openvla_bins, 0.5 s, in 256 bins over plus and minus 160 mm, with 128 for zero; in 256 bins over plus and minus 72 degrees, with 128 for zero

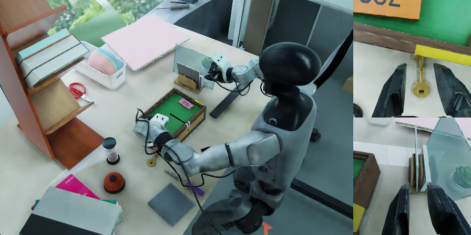R 121 -163 1304, -68 -8 73, 55 -72 43, 21. L -68 98 1192, 17 37 91, 88 35 -31, 32. Camera 1012, 0 -65 -76

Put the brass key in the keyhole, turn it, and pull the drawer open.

128 128 128 128 128 128 66 129 137 142 128 128 128 98
